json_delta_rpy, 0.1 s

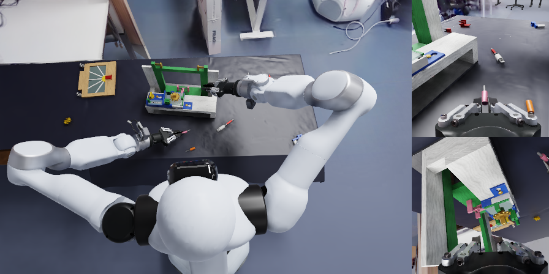R 553 -54 208, 41 76 -50, -81 55 17, 19. L 407 69 43, 30 -81 -50, -94 -35 0, 10. Camera -28 -21 1167, 34 -2 -94, -9 -100 -1

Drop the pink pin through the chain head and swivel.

{"left": {"position": {"x": -0.5, "y": 0.1, "z": -1.4}, "grip": 0.00}}
